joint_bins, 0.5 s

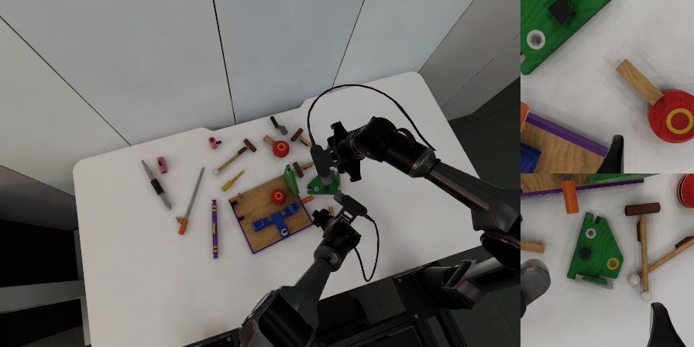R joints 19 110 -86 -9 60 -62, 386 -154 233, 26 1 -97, 96 2 26, 41. L joints -70 134 -91 3 39 -9, 228 -126 57, 15 -22 -96, -84 -54 -1, 64. Camera 197 119 916, 29 -10 -95, -33 -94 0

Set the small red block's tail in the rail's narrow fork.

128 128 128 128 128 128 106 127 130 125 128 129 127 163
